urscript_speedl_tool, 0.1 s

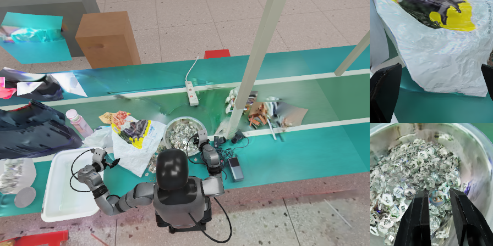R 45 1050 532, -35 54 77, 94 14 32, 20. L -406 968 386, 37 57 73, 91 -5 -41, 80. Camera 1151, -2 85 52, 100 2 0

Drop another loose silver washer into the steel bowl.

speedl(in_tool([-0.003, 0.004, -0.003, 0.00, 0.00, 0.00]), a=5) # right
rq_move(228) # right
speedl(in_tool([0.000, 0.000, 0.000, 0.00, 0.00, 0.00]), a=5) # left
rq_move(0) # left
